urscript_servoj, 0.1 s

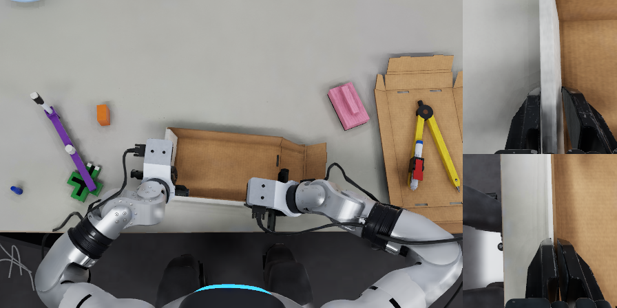R joints -55 -61 74 -21 49 23 26, 229 -23 41, 6 70 -72, 100 -6 2, 2. L joints -25 52 -29 -22 -107 48 68, 293 139 27, 57 -3 -82, -6 -100 0, 17. Camera 60 6 938, 28 1 -96, 3 -100 0
servoj([-0.9534, -1.0593, 1.2978, -0.3723, 0.8549, 0.4034, 0.4536]) # right
rq_move(247) # right
servoj([-0.4431, 0.9006, -0.5125, -0.3874, -1.8676, 0.8292, 1.1794]) # left
rq_move(203) # left

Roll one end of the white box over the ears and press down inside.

servoj([-0.9483, -1.0563, 1.3058, -0.3723, 0.8487, 0.4010, 0.4616]) # right
rq_move(255) # right
servoj([-0.4399, 0.9037, -0.5054, -0.3944, -1.8600, 0.8294, 1.1740]) # left
rq_move(255) # left
